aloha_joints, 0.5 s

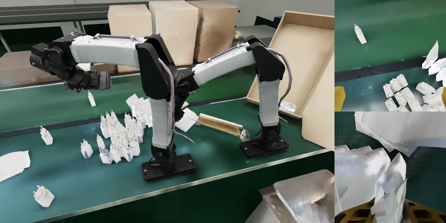R joints 66 110 78 -40 10 115, 196 166 76, 28 21 -94, -72 -60 -35, 19. L joints 60 90 88 -69 45 63, 265 442 263, 72 -14 -68, -18 -98 1, 94. Camera -361 305 613, 74 -19 -65, -24 -97 0
[1.053, 1.577, 1.532, -1.197, 0.781, 1.092, 1.00, 1.153, 1.917, 1.360, -0.707, 0.178, 2.006, 0.20]

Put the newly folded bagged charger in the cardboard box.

[1.053, 1.577, 1.532, -1.197, 0.781, 1.092, 1.00, 1.152, 1.908, 1.375, -0.698, 0.188, 2.009, 0.19]
